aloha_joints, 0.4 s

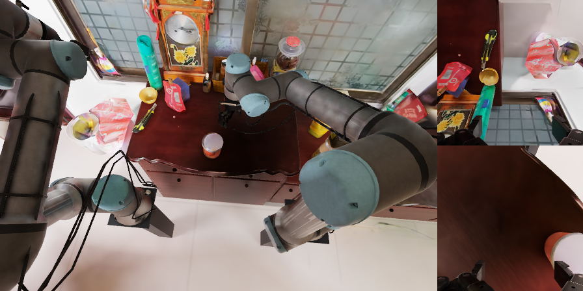R joints 117 -87 115 -118 -90 -26, 362 -22 148, 0 0 -100, -80 61 0, 87. L joints 94 -121 110 -108 -92 4, 368 498 427, 49 0 -87, 0 100 0, 87. Camera -184 7 957, 46 2 -89, 8 -100 2
[1.647, -2.120, 1.923, -1.877, -1.610, 0.063, 1.00, 2.035, -1.516, 2.002, -2.059, -1.570, -0.458, 0.99]

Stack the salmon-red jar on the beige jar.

[1.647, -2.120, 1.923, -1.877, -1.610, 0.063, 1.00, 2.261, -1.508, 2.035, -2.099, -1.573, -0.436, 1.00]
